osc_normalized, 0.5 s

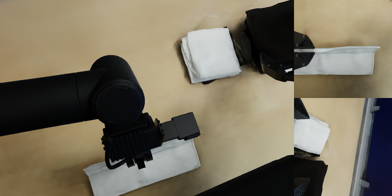R 375 -339 225, 79 19 -59, 26 -96 3, 108. L 231 53 132, -1 -1 -100, -100 -1 1, 8. Camera 157 52 856, 27 -8 -96, -29 -96 0

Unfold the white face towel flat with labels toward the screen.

[0.000, 0.000, 0.000, 0.000, 0.000, 0.000, -1.00, 0.019, -0.001, 0.581, 0.000, 0.001, -0.005, 1.00]
